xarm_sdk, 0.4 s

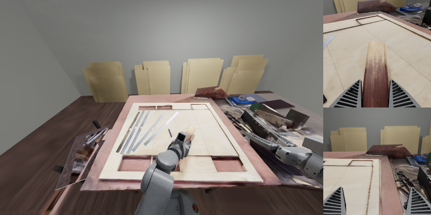R 355 -487 201, 94 0 -35, -1 -100 -2, 119. L 416 -124 70, 67 -47 -57, -57 -82 1, 49. Base. Camera 67 26 632, 79 1 -62, -1 -100 -3
right.set_servo_cartesian([355.0, -487.2, 201.4, -176.9, -69.5, -3.2])
right.set_gripper_position(845)
left.set_servo_cartesian([415.7, -124.4, 70.3, 179.5, -54.9, -34.0])
left.set_gripper_position(350)
base.move(0.0, 0.0, 0.0)

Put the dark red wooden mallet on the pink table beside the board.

right.set_servo_cartesian([355.0, -487.0, 201.3, -177.1, -69.5, -3.0])
right.set_gripper_position(844)
left.set_servo_cartesian([416.7, -124.3, 72.2, 179.6, -55.0, -34.2])
left.set_gripper_position(215)
